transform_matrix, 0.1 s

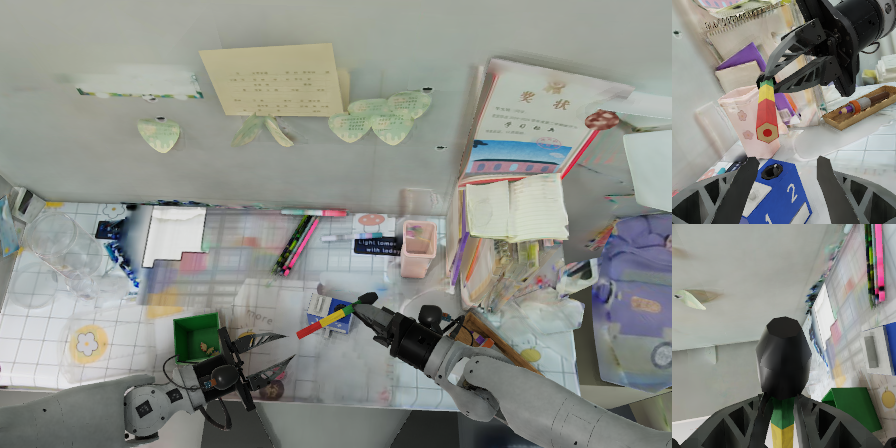R 364 -45 188, 52 84 -17, -16 -10 -98, 14. L 293 76 174, 47 -86 -17, -86 -41 -30, 40. Camera 66 -32 1227, 41 2 -91, 4 -100 -1
right matrix: 0.842 -0.161 0.516 0.364 -0.533 -0.095 0.841 -0.045 -0.086 -0.982 -0.166 0.188; gripper: 0.014
left matrix: -0.191 -0.859 0.475 0.293 -0.295 -0.411 -0.863 0.076 0.936 -0.305 -0.175 0.174; gripper: 0.040

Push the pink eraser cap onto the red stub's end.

right matrix: 0.841 -0.161 0.516 0.364 -0.533 -0.095 0.841 -0.045 -0.086 -0.982 -0.165 0.189; gripper: 0.000
left matrix: -0.176 -0.865 0.471 0.294 -0.432 -0.362 -0.826 0.081 0.884 -0.349 -0.310 0.165
